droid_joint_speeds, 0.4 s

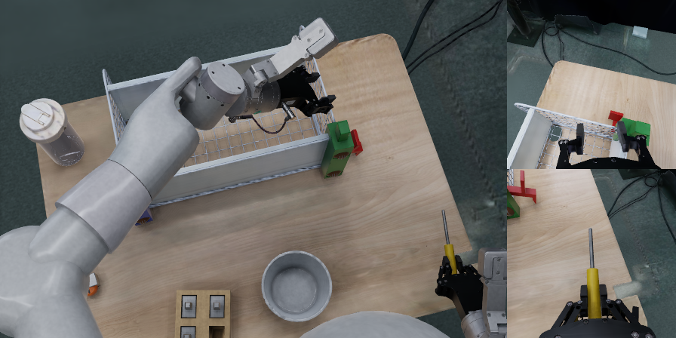R joints 5 76 -95 -125 51 -39 -68, 202 -314 103, 77 -15 -62, -20 -98 0, 14. L joints -77 12 92 -64 -66 28 -25, 525 -144 261, 19 -73 -65, -96 -28 4, 42. Camera 110 77 1217, 30 -8 -95, -25 -97 0

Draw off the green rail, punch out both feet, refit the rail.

[0.00, 0.00, 0.00, 0.00, 0.00, 0.00, 0.00, 1.00, -0.09, -0.08, 0.21, 0.01, 0.25, -0.18, -0.47, 0.39]
